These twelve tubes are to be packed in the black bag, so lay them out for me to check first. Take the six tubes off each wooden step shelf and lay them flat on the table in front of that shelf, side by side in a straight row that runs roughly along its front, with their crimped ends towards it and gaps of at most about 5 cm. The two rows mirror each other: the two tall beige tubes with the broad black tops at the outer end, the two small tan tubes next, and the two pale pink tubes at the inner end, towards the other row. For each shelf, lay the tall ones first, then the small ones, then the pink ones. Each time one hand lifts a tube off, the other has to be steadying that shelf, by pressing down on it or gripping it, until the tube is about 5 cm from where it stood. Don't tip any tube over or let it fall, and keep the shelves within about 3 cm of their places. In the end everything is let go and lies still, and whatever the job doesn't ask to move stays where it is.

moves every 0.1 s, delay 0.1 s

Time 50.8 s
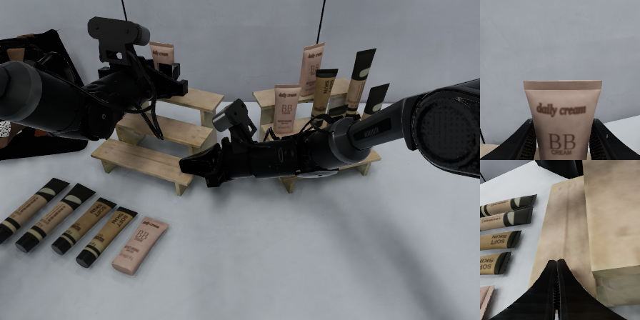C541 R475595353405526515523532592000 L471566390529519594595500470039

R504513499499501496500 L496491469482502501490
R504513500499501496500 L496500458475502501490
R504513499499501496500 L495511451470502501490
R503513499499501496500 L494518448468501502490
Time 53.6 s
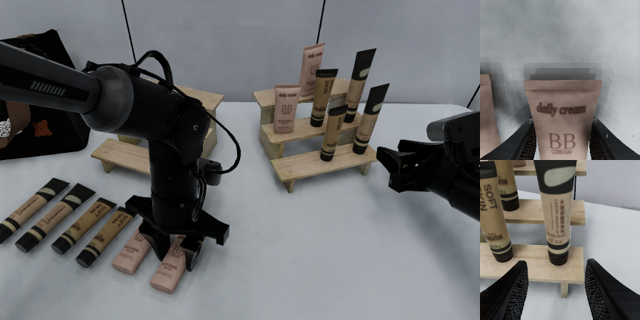C541 R561585355459526587591503542041 L480608316495598481593498464039

R499480502507500501500 L497500500
R499480502507500501500 L498500500
R499484502506500501500
R500490501504500500500
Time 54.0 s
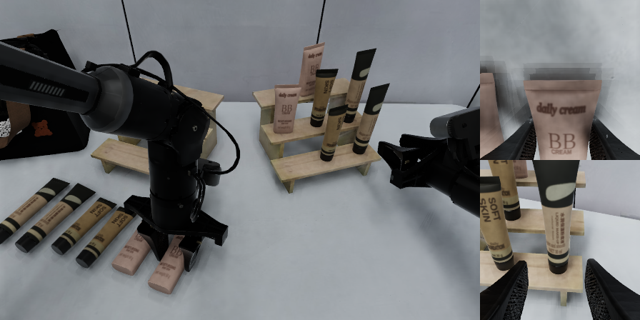C541 R561581356459521588591501542041 L480608316494598481593498464039

R500495500
hold
hold
hold
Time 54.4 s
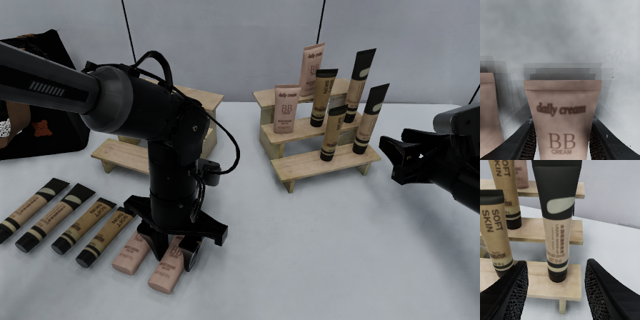C541 R561580356459520589591500542041 L480608316494598481593499464039

hold
L500500500500500500514
L500499500500500500509
L500486500501500500506
L501472501
L513467510514502496495
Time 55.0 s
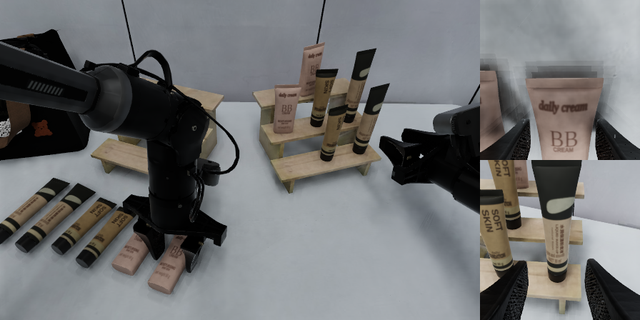C541 R561580356459520589591500542041 L479606316494598481593499463047

L526468520526505491495
L534475521532508488493
L536480518533509486494
L536482515531510484492
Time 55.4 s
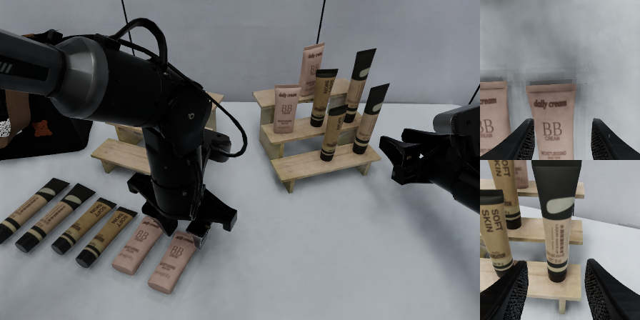C541 R561580356459520589591500542041 L485598321501600507591502458040

L537481514529510482494
L539479514527511478491
L540477514525512475493
L541476512521513472490
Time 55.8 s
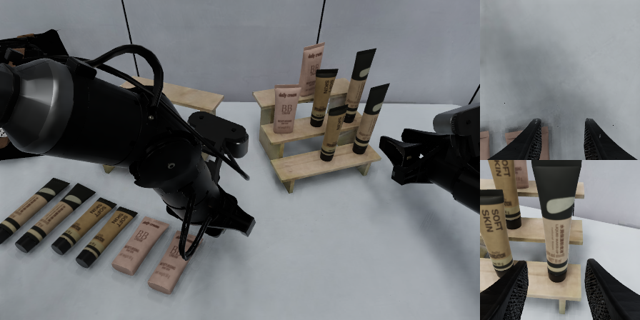C541 R561580356459520589591500542041 L495594326522591536585501447030

L541475511517514470493
L541473512513514469490
L539471514510514467493
L538470515506515467491
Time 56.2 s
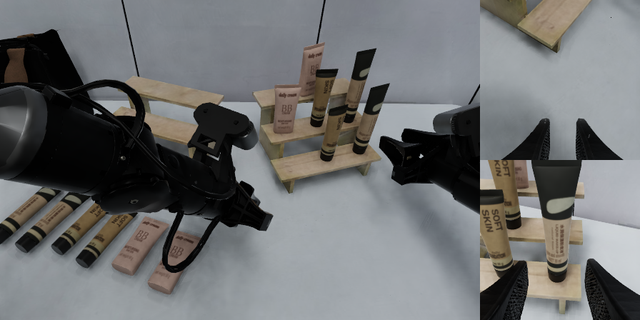C541 R561580356459520589591500542041 L508587330554571545574486434017

L538471515504517467493
L538466521503518467492
L538459527503520467495
L529475536501518474495
